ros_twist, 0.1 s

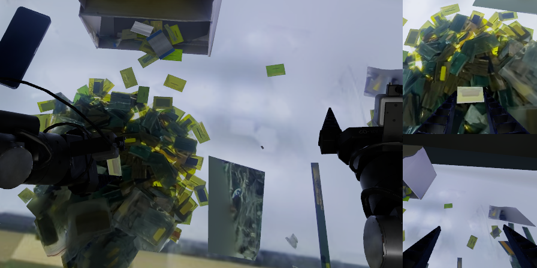R 442 -237 213, 81 8 -58, 12 -99 3, 103. L 346 196 31, 14 -54 -83, -97 -26 0, 45. Camera 186 7 1004, 24 2 -97, 9 -100 0

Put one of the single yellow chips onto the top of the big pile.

right_twist: {linear: {x: 0.000, y: 0.000, z: 0.000}, angular: {x: 0.00, y: 0.00, z: 0.00}}
right_gripper: {position: 0.103}
left_twist: {linear: {x: -0.004, y: -0.001, z: -0.002}, angular: {x: 0.01, y: 0.01, z: -0.02}}
left_gripper: {position: 0.055}
